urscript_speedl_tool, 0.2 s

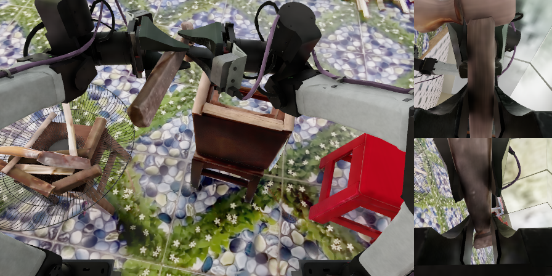R -43 335 389, -100 -8 4, 9 -94 34, 23. L -42 320 337, 99 6 12, 2 -96 29, 27. Camera 975, 0 88 48, 100 0 0

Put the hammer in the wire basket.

speedl(in_tool([0.000, 0.000, 0.000, 0.00, 0.00, 0.00]), a=5) # right
rq_move(255) # right
speedl(in_tool([0.000, 0.002, 0.001, 0.01, 0.01, -0.02]), a=5) # left
rq_move(255) # left
